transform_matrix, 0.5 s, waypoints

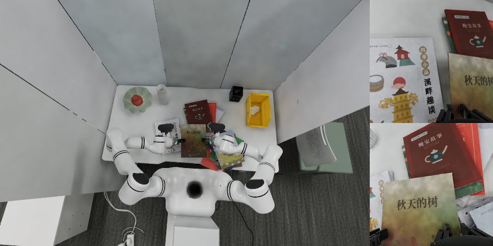R 298 -77 74, 23 24 -94, 1 -97 -24, 21. L 287 81 78, 26 -32 -91, 6 -94 34, 15. Camera 16 49 1310, 30 1 -95, 6 -100 0
right matrix: 0.972 0.015 0.234 0.298 -0.043 -0.970 0.241 -0.077 0.230 -0.244 -0.942 0.074; gripper: 0.021
left matrix: 0.963 0.057 0.262 0.287 0.143 -0.937 -0.318 0.081 0.228 0.344 -0.911 0.078; gripper: 0.015

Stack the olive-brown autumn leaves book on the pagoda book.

right matrix: 0.967 0.175 0.188 0.328 0.112 -0.945 0.306 0.066 0.231 -0.275 -0.933 0.073; gripper: 0.019
left matrix: 0.930 0.181 0.320 0.304 0.289 -0.899 -0.330 0.187 0.227 0.400 -0.888 0.073; gripper: 0.013
